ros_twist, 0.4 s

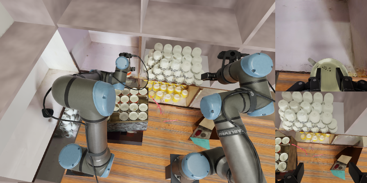R 376 -370 408, 46 -1 -89, 0 -100 1, 88. L 650 102 89, 52 0 -85, -1 -100 0, 32. Camera -102 -25 1056, 51 3 -86, 7 -100 1

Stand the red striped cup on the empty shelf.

right_twist: {linear: {x: 0.000, y: 0.000, z: 0.000}, angular: {x: 0.00, y: 0.00, z: 0.00}}
right_gripper: {position: 0.088}
left_twist: {linear: {x: 0.269, y: 0.356, z: -0.024}, angular: {x: -0.01, y: -0.02, z: -0.01}}
left_gripper: {position: 0.062}
